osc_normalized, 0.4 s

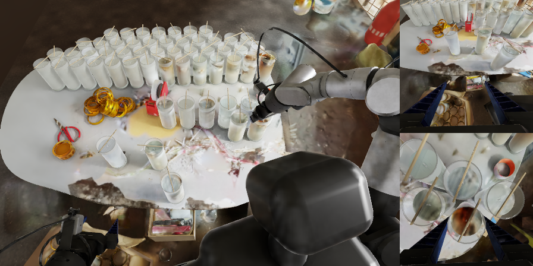R 463 -245 140, 34 5 -94, 13 -99 0, 80. L 254 411 197, 73 -31 -61, -40 -92 -1, 96. Camera 27 164 921, 49 -16 -85, -33 -94 -1

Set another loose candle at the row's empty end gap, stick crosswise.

[-0.004, -0.006, 0.419, 0.003, -0.029, 0.012, -0.59, 0.639, -0.075, 0.034, 0.071, 0.145, -0.136, -0.83]
